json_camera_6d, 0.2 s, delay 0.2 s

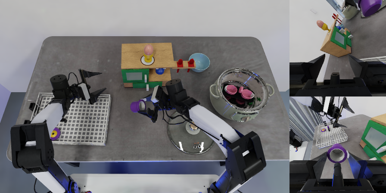R -12 41 836, -85 12 52, 25 -77 59, 62. L -201 -70 887, 78 -38 49, 16 89 43, 75. Camera 915, 1 -46 -89
{"right": {"position": [-0.012, 0.041, 0.836], "rotation": [-0.468, -0.625, -0.625, 0.248, -0.772, 0.586], "gripper": 0.062}, "left": {"position": [-0.201, -0.070, 0.887], "rotation": [0.602, 0.263, -0.754, 0.158, 0.886, 0.435], "gripper": 0.075}}

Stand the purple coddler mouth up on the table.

{"right": {"position": [-0.013, 0.093, 0.859], "rotation": [-0.713, -0.689, -0.127, 0.550, -0.663, 0.507], "gripper": 0.021}, "left": {"position": [-0.295, -0.039, 0.924], "rotation": [0.769, -0.310, -0.559, 0.423, 0.903, 0.082], "gripper": 0.075}}
